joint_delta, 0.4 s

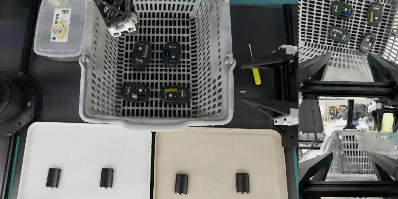R joints -1 -57 70 -1 -19 -1, 2 -185 311, 0 99 11, 100 0 3, 61. L joints 22 4 -11 -7 81 11, 146 53 291, -1 -31 -95, -98 -20 7, 61. Camera -163 -14 797, 24 4 -97, 5 -100 -3

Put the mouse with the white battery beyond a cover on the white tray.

L493581431520595156500
